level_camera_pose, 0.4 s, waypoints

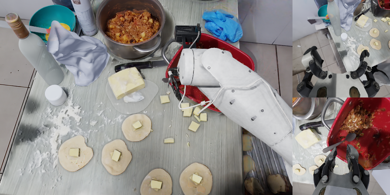R 123 676 373, 0 89 46, 100 1 0, 30. L -410 555 215, 39 58 71, 86 3 -50, 120. Camera 815, 0 92 39, 100 0 0
R531669343500589546600501500030 L397639304539558571586503450120

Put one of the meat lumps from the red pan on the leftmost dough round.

R555685364508590543597503475029
